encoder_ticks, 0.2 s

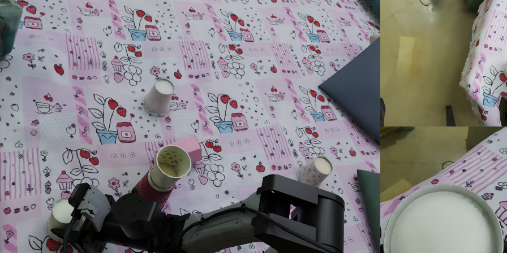R joints 43 99 27 42 2 1, 302 40 66, 66 56 -49, 65 -76 -1, 61. L joints 14 76 98 -84 6 10, 269 277 322, 46 1 -89, 3 -100 0, 98. Camera 76 199 846, 32 -53 -79, -50 -80 33
2534,3174,2357,2528,2070,2064,61,2205,2913,3159,1087,2114,2167,98

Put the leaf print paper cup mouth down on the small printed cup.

2535,3089,2374,2450,2071,2066,60,2205,2913,3159,1087,2114,2167,98
